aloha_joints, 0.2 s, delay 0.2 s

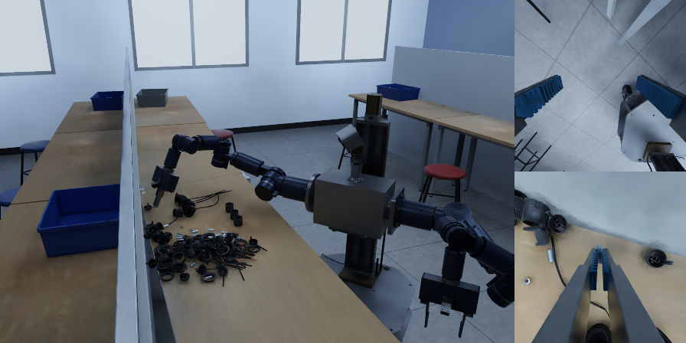R joints 70 14 120 76 94 -77 -162, 409 -809 75, 39 -17 -90, -41 -91 0, 6. L joints -151 -50 138 -118 -72 118 -64, 469 436 -39, 11 2 -99, 2 -100 -2, 92. Torso joints 227. Base. Head -58 32. Camera 1686 482 871, -81 -48 -34, -51 86 0
[-2.632, -0.874, 2.406, -2.053, -1.256, 2.053, -1.121, 1.00, 1.222, 0.248, 2.089, 1.331, 1.634, -1.353, -2.836, 0.06, 0.227, 0.000, 0.000, 0.000, -1.010, 0.558]

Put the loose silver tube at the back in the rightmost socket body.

[-2.632, -0.874, 2.406, -2.053, -1.256, 2.053, -1.121, 1.00, 1.421, 0.459, 1.855, 1.478, 1.909, -1.437, -2.733, 0.02, 0.227, 0.000, 0.000, 0.000, -1.009, 0.556]
